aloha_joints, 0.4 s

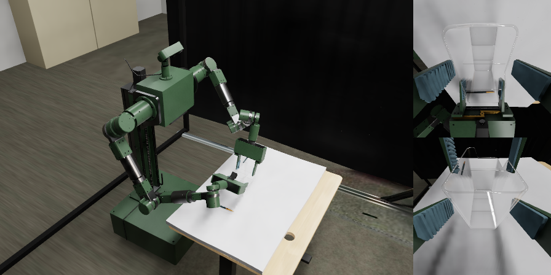R joints 125 -85 -96 -80 68 96 -64, 552 -75 61, 4 86 -51, 100 -5 0, 86. L joints -133 -105 138 -88 -36 112 -154, 558 -7 90, -2 -28 -96, 100 -5 0, 86. Torso joints 562. Base. Head 0 50. Camera 1130 -1348 1280, -42 71 -56, 86 51 0
[-2.324, -1.841, 2.404, -1.540, -0.635, 1.947, -2.683, 1.00, 2.189, -1.476, -1.679, -1.402, 1.183, 1.669, -1.116, 1.00, 0.562, 0.000, 0.000, 0.000, 0.000, 0.878]

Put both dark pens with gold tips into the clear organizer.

[-2.297, -1.799, 2.316, -1.640, -0.693, 1.932, -2.658, 1.00, 2.195, -1.454, -1.660, -1.422, 1.204, 1.698, -1.103, 1.00, 0.562, 0.000, 0.000, 0.000, 0.000, 0.876]
